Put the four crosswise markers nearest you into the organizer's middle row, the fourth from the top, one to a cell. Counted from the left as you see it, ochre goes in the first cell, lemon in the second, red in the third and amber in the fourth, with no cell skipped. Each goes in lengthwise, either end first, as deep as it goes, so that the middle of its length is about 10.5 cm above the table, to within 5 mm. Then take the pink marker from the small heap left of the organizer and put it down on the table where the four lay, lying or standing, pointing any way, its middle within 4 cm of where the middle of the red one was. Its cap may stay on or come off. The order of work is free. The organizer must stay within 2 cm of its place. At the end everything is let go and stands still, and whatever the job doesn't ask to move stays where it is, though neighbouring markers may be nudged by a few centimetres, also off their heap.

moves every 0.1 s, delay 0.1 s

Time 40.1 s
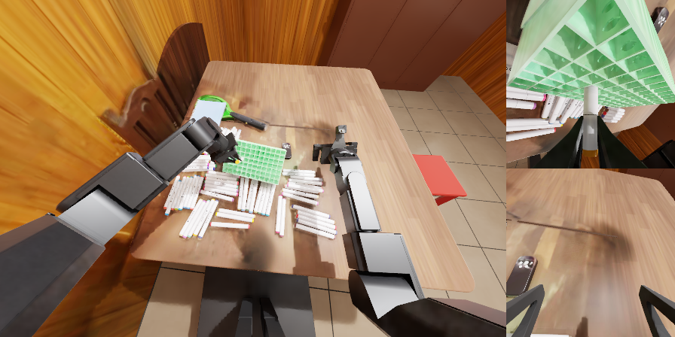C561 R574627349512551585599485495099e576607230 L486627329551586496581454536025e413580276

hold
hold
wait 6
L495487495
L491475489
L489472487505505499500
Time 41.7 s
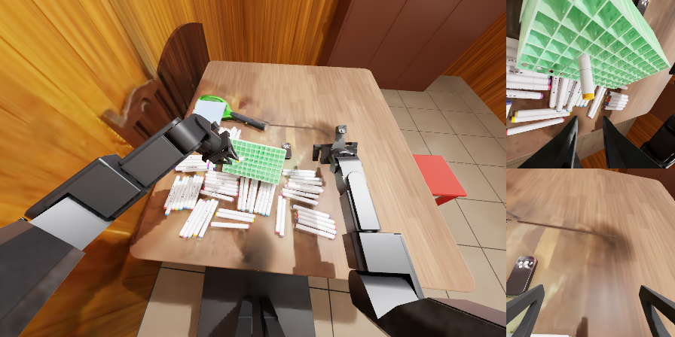C561 R574627349512551585599485495099e576607230 L482618321554584499583446514027e402577271

L487513476510515499500
L486514478511514500500
L487514476510515500500
L487513476510515500500
L487513477511514500500
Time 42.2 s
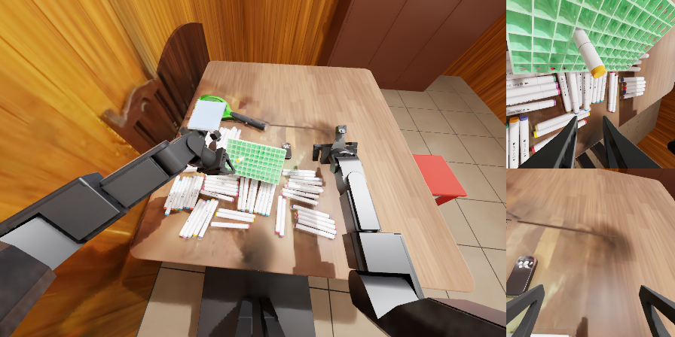C561 R574627349512551585599485495099e576607230 L479623313558581502580444478027e394576262

L487513476510515500500
L487513475509515500500
L486514478510514500500e486494482
L485516477510514500500e487494482
L487515478509514499500
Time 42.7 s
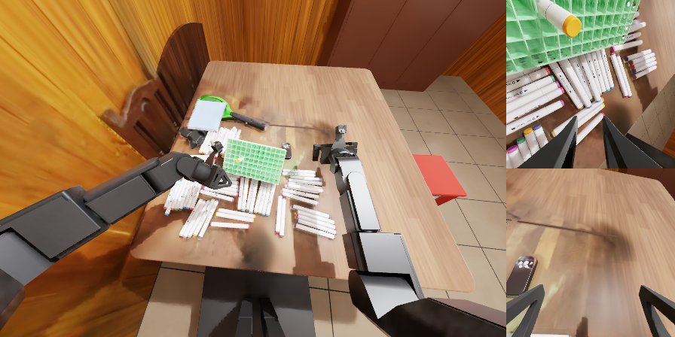C561 R574627349512551585599485495099e576607230 L478627304563577503565449444027e388573256

L482516482509513501500
L481518480509513501500
L483518477509514500500
L483518478509513501500
L483517479509513501500
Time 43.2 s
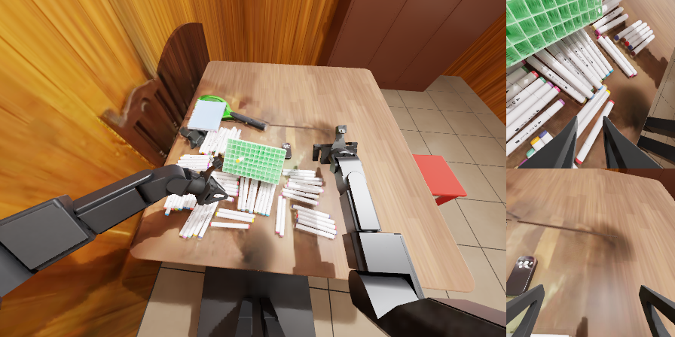C561 R574627349512551585599485495099e576607230 L475632297567574503544463418027e384570252

L484516478508514500500
L484516478508513500500
L484516479509513501500
L484516477509514501500
L485515478509514500500
